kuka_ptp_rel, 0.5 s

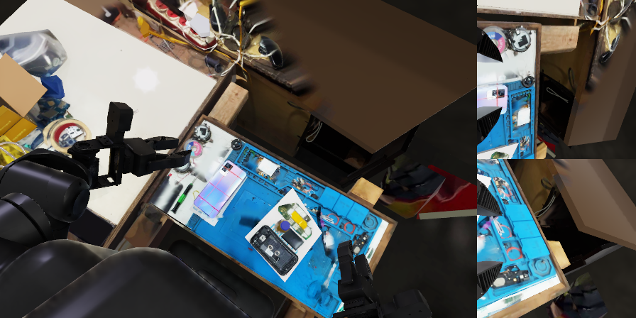R joints 39 -5 -18 -139 -51 52 -5, 317 -240 92, 75 23 -62, -14 -86 -49, 53. L joints 33 1 28 -154 14 74 -37, 296 247 145, 67 -39 -63, -17 -91 38, 53. Camera 168 -3 856, 24 16 -96, 54 -84 0

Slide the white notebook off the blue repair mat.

R: PTP_REL {A1 1.85, A2 -1.50, A3 -1.19, A4 -0.71, A5 -14.59, A6 3.04, A7 -10.86}
R: GRIP(51.7)
L: PTP_REL {A1 -1.04, A2 -0.12, A3 1.22, A4 3.28, A5 37.09, A6 7.10, A7 34.08}
L: GRIP(52.1)
